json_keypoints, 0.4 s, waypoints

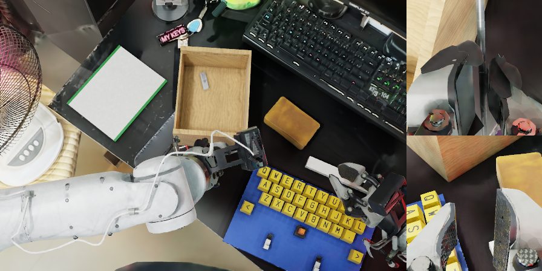R 404 -214 142, 55 82 -14, 83 -56 -7, 22. L 401 12 124, 48 -29 -83, -84 -43 -33, 3. Camera 186 4 1079, 25 4 -97, 17 -98 0
{"right": {"points": [338.5, -312.8, 159.2, 386.9, -202.2, 143.5, 421.7, -225.8, 140.7]}, "left": {"points": [344.3, 46.4, 224.1, 391.6, 7.1, 120.4, 411.2, 17.1, 128.1]}}

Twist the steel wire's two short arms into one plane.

{"right": {"points": [361.6, -196.3, 206.9, 370.4, -80.3, 170.7, 408.2, -94.1, 159.9]}, "left": {"points": [308.9, 113.6, 219.8, 378.2, 70.5, 131.2, 393.3, 73.3, 144.0]}}
